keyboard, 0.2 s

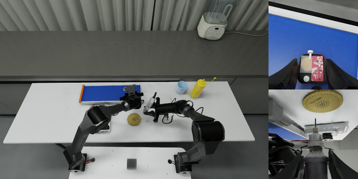R 71 803 400, -84 52 16, -19 0 -98, 33. L -32 858 556, -19 68 71, 97 1 26, 37. Camera 933, 0 82 57, 100 0 0

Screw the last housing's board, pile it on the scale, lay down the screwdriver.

R> x25 L> x11
